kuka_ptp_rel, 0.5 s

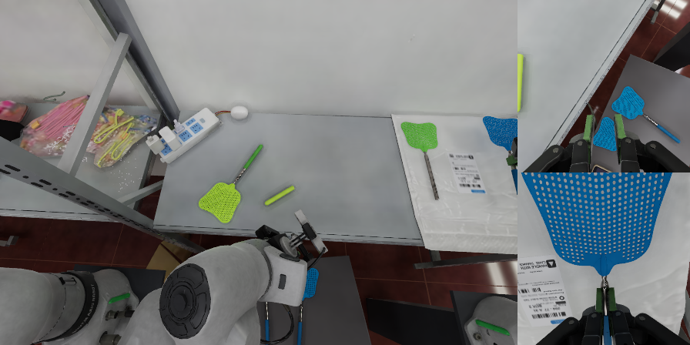R joints 4 7 -19 -148 5 152 -13, 414 -591 55, -5 1 -100, -6 -100 -1, 8. L joints 6 -63 -103 -151 -110 144 45, 138 20 73, 28 -40 -87, -81 -58 0, 27. Camera 66 71 654, 42 6 -91, 7 -100 -3

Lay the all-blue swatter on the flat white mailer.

R: PTP_REL {A1 -2.09, A2 3.61, A3 0.69, A4 1.86, A5 2.13, A6 1.29, A7 -4.47}
R: GRIP(0.2)
L: GRIP(26.6)
